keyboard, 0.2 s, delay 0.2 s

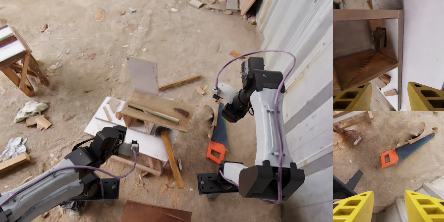R 235 622 386, -8 97 23, 62 -13 77, 35. L -182 767 364, 26 62 74, -21 78 -58, 40. Camera 1132, 0 85 53, 100 0 0

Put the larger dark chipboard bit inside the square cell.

esc
